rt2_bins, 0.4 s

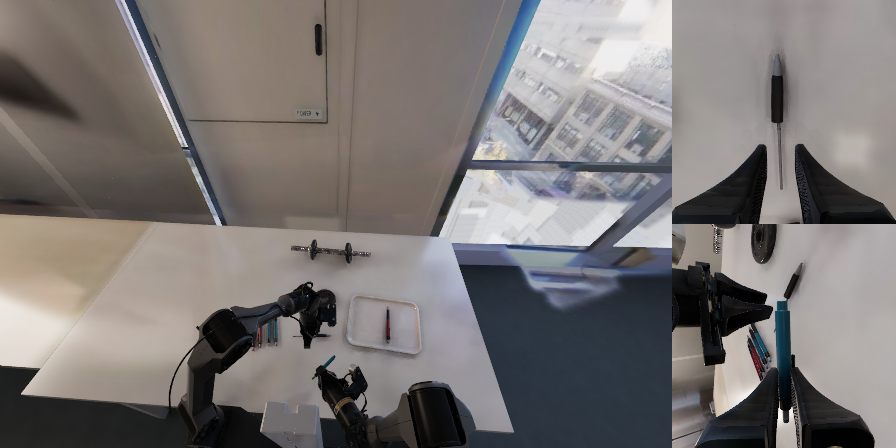R 136 7 80, 71 51 -48, -33 -37 -87, 9. L 270 61 45, -3 2 -100, -100 -5 3, 22. Camera -100 -42 952, 71 4 -71, 6 -100 1

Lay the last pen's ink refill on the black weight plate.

0 128 128 128 128 128 128 255 127 131 112 128 126 129 199
